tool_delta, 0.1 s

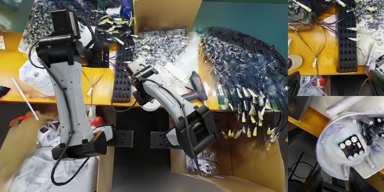R 11 732 221, 2 100 -2, 85 -1 52, 37. L -188 524 318, 2 89 45, 100 -1 -4, 98. Camera 829, 0 95 31, 100 0 0

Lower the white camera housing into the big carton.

R496488499500502482501 L500500500500500500501
